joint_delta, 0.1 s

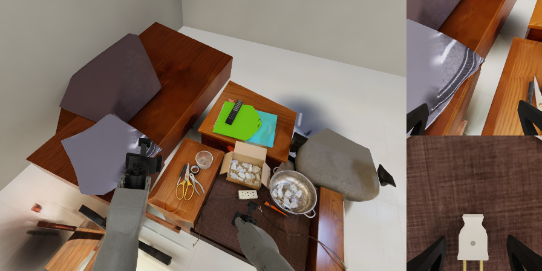R joints 3 -2 16 58 -46 -20 -38, 418 -160 20, 29 -18 -94, -51 -86 0, 59. L joints -6 9 -1 -97 -1 40 -1, 598 284 349, 78 9 -62, -2 -99 -17, 89. Torso joints -310. Base. Camera 159 60 1080, 60 -2 -80, -1 -100 1

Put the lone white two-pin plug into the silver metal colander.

R500500500500500500500460 L500500500500500500500501 B500500500
